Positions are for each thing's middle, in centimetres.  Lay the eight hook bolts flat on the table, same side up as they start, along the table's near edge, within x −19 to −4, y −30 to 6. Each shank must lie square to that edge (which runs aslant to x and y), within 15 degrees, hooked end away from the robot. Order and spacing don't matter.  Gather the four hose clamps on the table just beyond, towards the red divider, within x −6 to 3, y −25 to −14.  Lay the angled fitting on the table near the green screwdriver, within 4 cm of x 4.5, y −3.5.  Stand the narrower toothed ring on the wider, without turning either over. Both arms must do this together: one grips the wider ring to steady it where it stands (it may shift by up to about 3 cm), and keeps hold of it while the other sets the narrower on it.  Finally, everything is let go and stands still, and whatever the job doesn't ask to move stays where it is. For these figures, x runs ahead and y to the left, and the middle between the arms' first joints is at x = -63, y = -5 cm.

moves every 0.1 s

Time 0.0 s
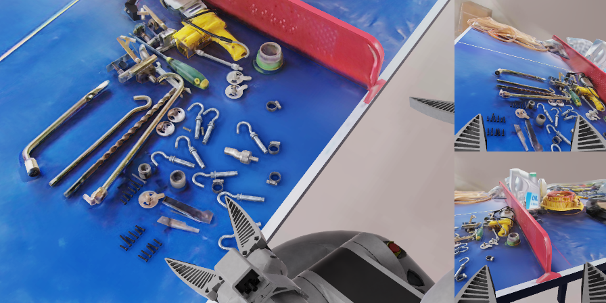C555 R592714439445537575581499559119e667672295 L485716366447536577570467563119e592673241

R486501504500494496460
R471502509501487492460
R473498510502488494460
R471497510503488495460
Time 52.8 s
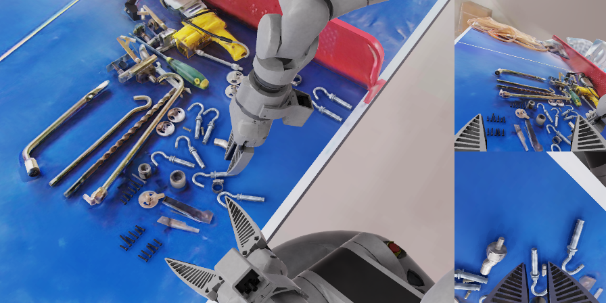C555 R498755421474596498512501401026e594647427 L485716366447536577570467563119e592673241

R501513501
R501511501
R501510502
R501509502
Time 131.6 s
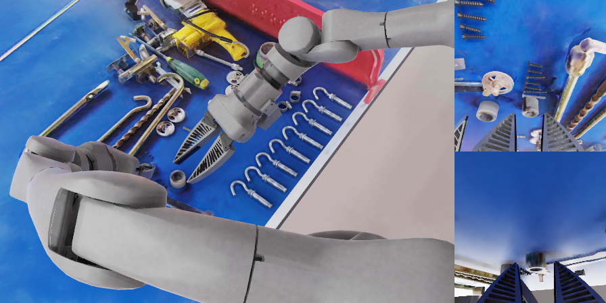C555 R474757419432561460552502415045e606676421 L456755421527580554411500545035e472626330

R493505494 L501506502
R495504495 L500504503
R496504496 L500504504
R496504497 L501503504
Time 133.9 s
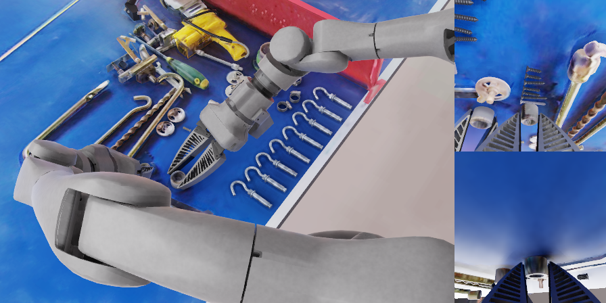C555 R471760416432561459552501415030e602678417 L456758422527579554411500545022e473629332

R500500500500500500491 L500501498500500500491
R500500500500500500491 L500501498499500500491
L500487498
L500473498
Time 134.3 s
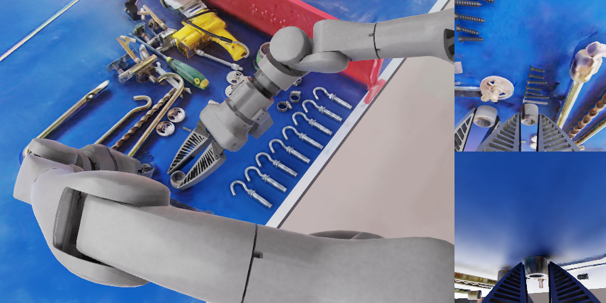C555 R471760416432561459552501415030e602678417 L456755421528580553411501545022e473627332

L508467497501507500490
L517471494501515500490
L522484492501519500490
L520493493501518501490
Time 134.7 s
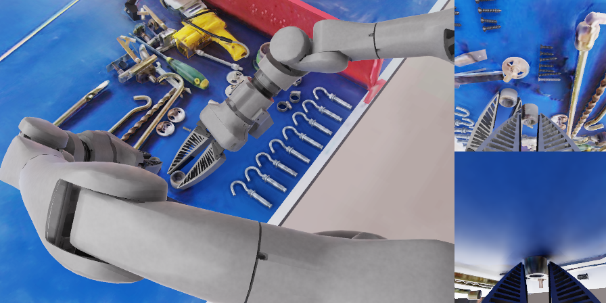C555 R471760416432561459552501415030e602678417 L463747418538580547421501561022e473623331

L515499496501512501490
L513499497501510500490
L513499496500510500490
L512500496500509500490
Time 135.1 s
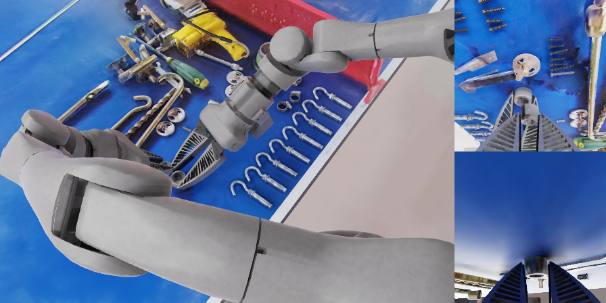C555 R471760416432561459552501415030e602678417 L468747416544580542430501572022e474625333

L510500498500508500490
L508500498500507500490
L506502500501504500490
L504504501
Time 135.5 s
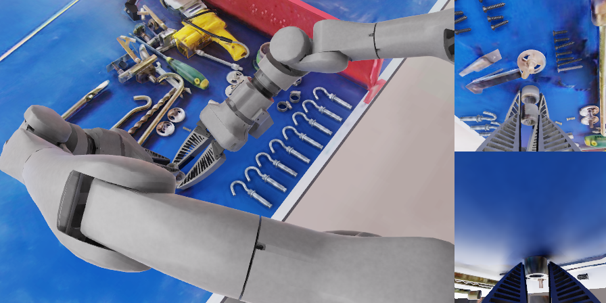C555 R471760416432561459552501415030e602678417 L471747415547579539436501576022e474627335

L502505502
L502505503
L501504503
L501502502
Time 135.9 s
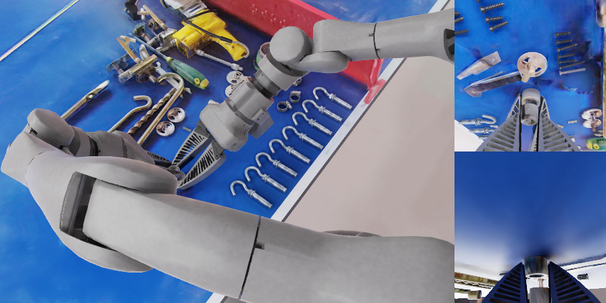C555 R471760416432561459552501415030e602678417 L471749415547579538436501577022e474628336

L501500502
L501499502
L501499502
L500499502
L500498502
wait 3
L502503502
L503505503
L504506502500500501490
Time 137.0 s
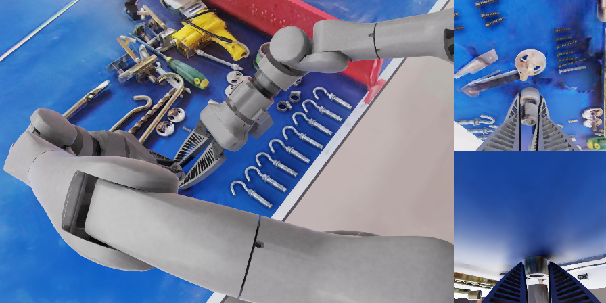C555 R471760416432561459552501415030e602678417 L472750416547579539436500577022e475629336

L503506502
L502505501
L500506499
L499507499
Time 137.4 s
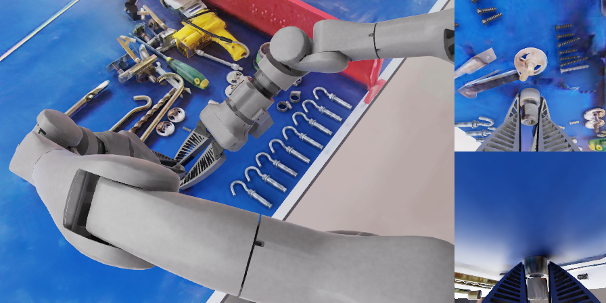C555 R471760416432561459552501415030e602678417 L473752417547580539436500577022e475629337

L499506499
L499504500
L499502500
L499502499
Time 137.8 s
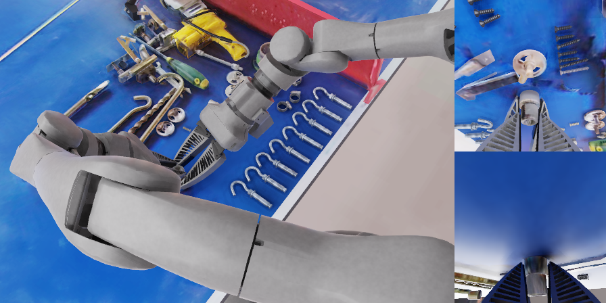C555 R471760416432561459552501415030e602678417 L473752417547579539436499577022e475630337

L499502499
L499502499
L499502499
L499502499
L499502499
L499502498499499500515
L500502498499499500515
L499500498499500500512
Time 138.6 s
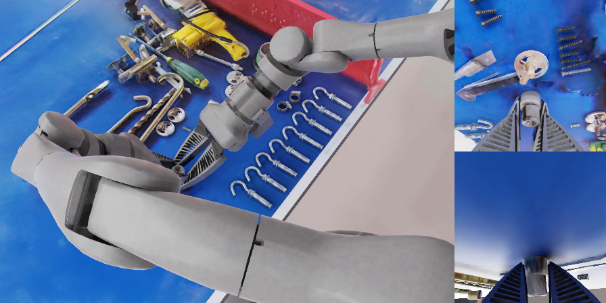C555 R471760416432561459552501415030e602678417 L473753417546580539436500577035e475630337

L497497498
L488481490
L480466483
L483474489
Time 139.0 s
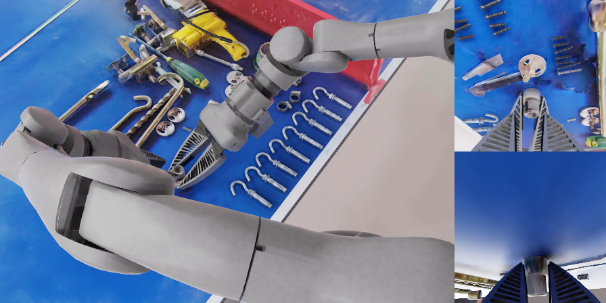C555 R471760416432561459552501415030e602678417 L469746413547580538436500577035e474626334

L493489497
L499499498
L499500498
L499500498
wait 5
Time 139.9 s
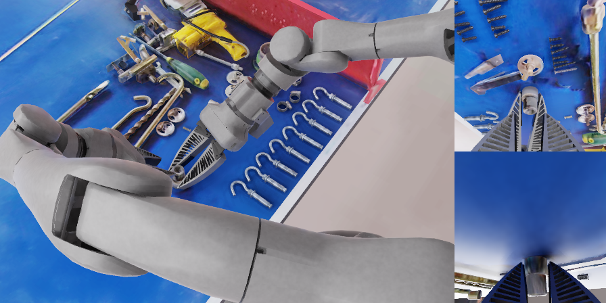C555 R471760416432561459552501415030e602678417 L468744412546580538436500577035e473624333

R500500500500500500517 L497495497
R500500500500500500517 L494490495500499500500
R501499501500500500513 L493487495500497501500
R503498502 L492487495499496501500
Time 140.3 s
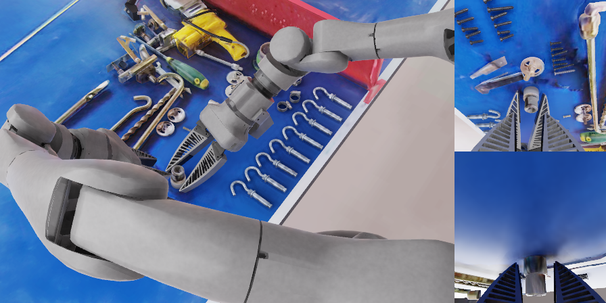C555 R471760416432561459553501415045e603678418 L466741410545580539435500576035e473621330

R513489509 L491486497499496501500
R521480517 L492487497499496501500
R519482520 L494491498500497501500
R521484507 L495492499500497501500
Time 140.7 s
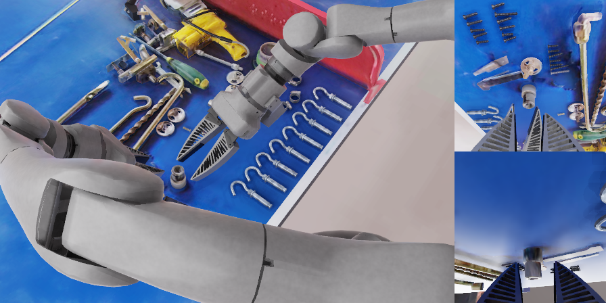C555 R477753418432561459553502415045e611674424 L463737409543581540431500573035e472616327

R525483493 L495494498499496501500
R529482490 L495493498499496501500
R526485486 L495493499499496501500
R523487480 L495493499499496501500e498492486
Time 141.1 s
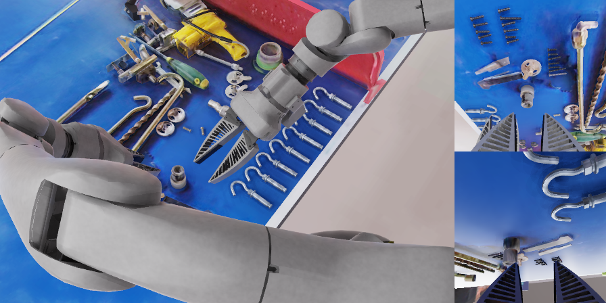C555 R487746411432561459553502415045e624670430 L461734408540583540428501570035e472613324

R521490478 L496494499500496501500e497494486
R515494486 L497497499500497501500
R512496489 L497497499500498501500
R511496488 L497497500
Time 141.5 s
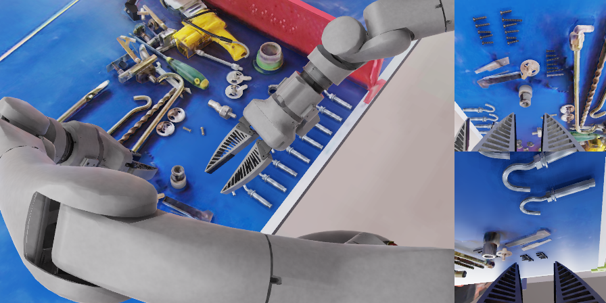C555 R492743404432561459553502415045e631668432 L460733407537583542426500567035e472611321

R511497489 L498498500500498500500
R509498492 L498499500
R507499494 L499499500499498500500
R506499495 L499499500
